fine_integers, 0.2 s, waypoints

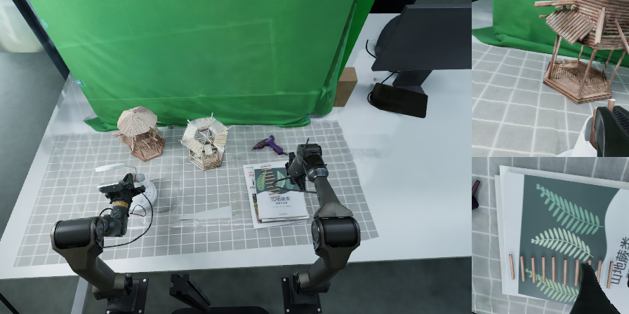R 357 -288 140, 14 1 -99, -97 -19 -14, 30. L 382 329 108, 97 5 -22, 9 -98 16, 3. Camera -111 -49 1025, 54 -3 -84, -2 -100 2
35745,-28791,13957,-23416,19366,-1546,3019,38184,32870,10772,23876,2651,19101,324

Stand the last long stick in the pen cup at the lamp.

35745,-28792,13957,-23429,19366,-1561,2992,38126,32855,10132,24137,2672,18810,1572
